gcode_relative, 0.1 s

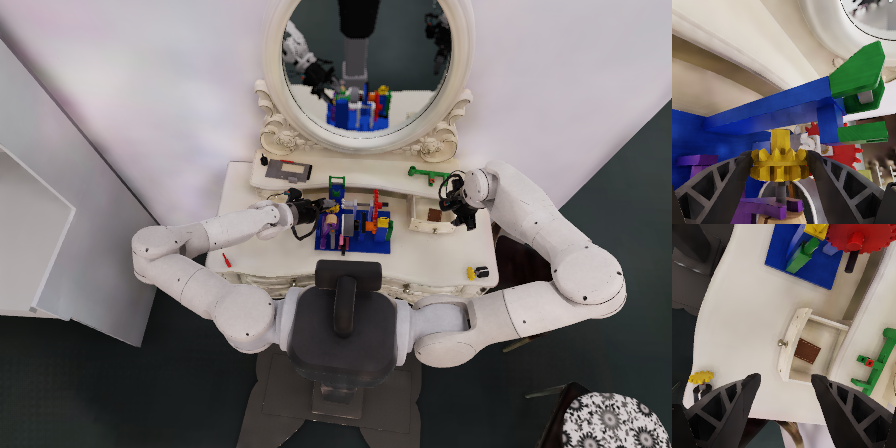R 387 -307 232, 19 10 -98, 94 28 21, 46. L 453 61 121, 51 -72 -47, -3 -56 83, 45. Camera -199 12 1242, 47 2 -88, 6 -100 1

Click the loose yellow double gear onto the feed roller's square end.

T1 G91 G1 X0.0 Y0.0 Z0.0 A0.0 B0.0 C0.0 S46.7
T2 G91 G1 X-0.2 Y-1.4 Z-0.6 A0.0 B0.0 C0.0 S0.0
